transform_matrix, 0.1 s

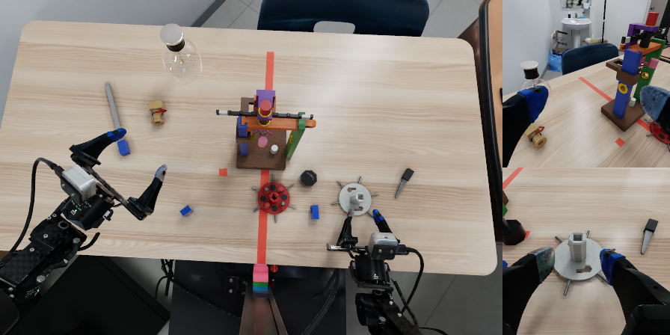R 214 -224 54, 96 0 -28, 0 -100 -1, 45. L 281 212 231, 79 -61 2, -61 -79 -1, 92. Camera 143 19 762, 22 1 -98, 6 -100 0
right matrix: 0.277 -0.002 0.961 0.214 -0.006 -1.000 -0.001 -0.224 0.961 -0.005 -0.277 0.054; gripper: 0.045
left matrix: -0.018 -0.607 0.795 0.281 0.003 -0.795 -0.607 0.212 1.000 -0.009 0.016 0.231; gripper: 0.092

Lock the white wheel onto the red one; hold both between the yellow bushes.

right matrix: 0.272 -0.004 0.962 0.215 -0.008 -1.000 -0.002 -0.223 0.962 -0.007 -0.272 0.054; gripper: 0.046
left matrix: -0.018 -0.607 0.795 0.281 0.002 -0.795 -0.607 0.212 1.000 -0.009 0.016 0.232
